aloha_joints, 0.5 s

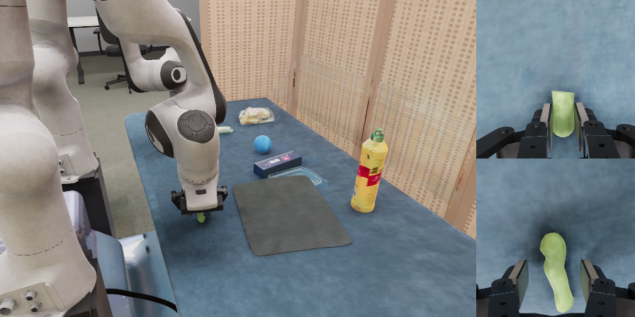R joints 22 7 -2 -159 90 158 -14, 327 -118 27, 8 42 -90, -99 16 -1, 42. L joints -16 10 14 -156 -48 161 88, 375 245 25, 1 -21 -98, -100 -2 0, 17. Camera 184 -825 573, 29 83 -48, 94 -33 0
[-0.281, 0.181, 0.240, -2.721, -0.841, 2.802, 1.533, 0.20, 0.381, 0.127, -0.031, -2.784, 1.579, 2.754, -0.239, 0.49]

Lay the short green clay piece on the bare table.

[-0.324, 0.121, 0.261, -2.701, -0.680, 2.757, 1.341, 0.00, 0.370, -0.086, -0.055, -2.881, 1.262, 2.735, 0.061, 0.49]
